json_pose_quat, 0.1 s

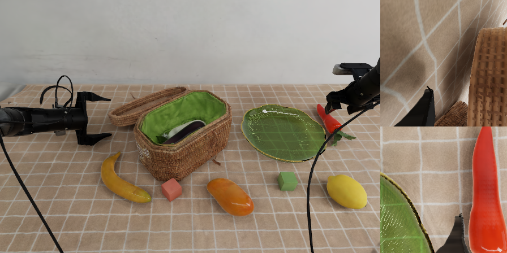R 575 -433 79, 42 -1 -91, -1 -100 0, 64. L 550 272 63, 63 -61 -47, 57 -4 82, 97. Camera 15 27 516, 74 -1 -67, 0 -100 1
{"right": {"position": [0.575, -0.433, 0.079], "rotation": [0.002, 0.977, -0.005, 0.213], "gripper": 0.064}, "left": {"position": [0.550, 0.272, 0.063], "rotation": [0.501, 0.714, 0.476, 0.110], "gripper": 0.097}}

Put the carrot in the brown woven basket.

{"right": {"position": [0.585, -0.433, 0.050], "rotation": [0.004, 0.977, -0.004, 0.214]}}
